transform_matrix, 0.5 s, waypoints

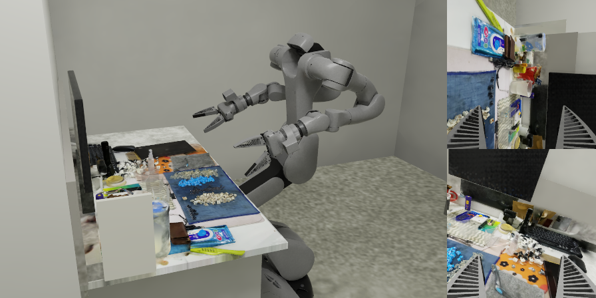R 368 -254 209, 94 1 -35, 12 -95 30, 119. L 366 252 206, 93 -1 -37, 37 2 93, 119. Camera 969 1680 816, -33 -88 -34, -94 35 0
right matrix: 0.329 0.123 0.936 0.368 0.321 -0.947 0.012 -0.254 0.888 0.296 -0.351 0.209; gripper: 0.119
left matrix: 0.004 0.366 0.930 0.366 1.000 0.024 -0.013 0.252 -0.028 0.930 -0.366 0.206; gripper: 0.119

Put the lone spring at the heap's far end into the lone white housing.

right matrix: 0.329 0.124 0.936 0.368 0.321 -0.947 0.012 -0.253 0.888 0.297 -0.351 0.209
left matrix: 0.169 0.361 0.917 0.382 0.969 -0.229 -0.089 0.219 0.178 0.904 -0.388 0.186; gripper: 0.102
